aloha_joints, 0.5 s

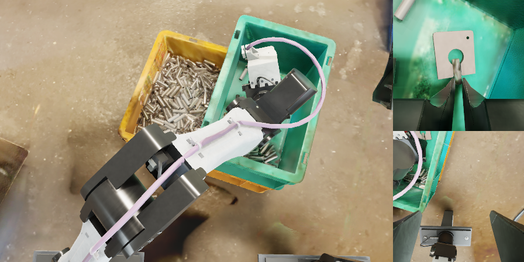R joints -11 86 111 -88 -6 -11, 275 -273 511, 46 2 -89, 2 -100 -1, 87. L joints -50 128 84 -8 -21 -53, 372 -153 201, 65 -20 -74, 6 -95 31, 9. Camera 104 8 907, 27 1 -96, 2 -100 -1
[-0.869, 2.230, 1.469, -0.148, -0.373, -0.917, 0.10, -0.190, 1.506, 1.943, -1.539, -0.104, -0.187, 1.00]

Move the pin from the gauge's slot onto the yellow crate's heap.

[-0.839, 2.085, 1.613, -0.440, -0.343, -0.870, 0.00, -0.190, 1.506, 1.943, -1.539, -0.104, -0.187, 1.00]
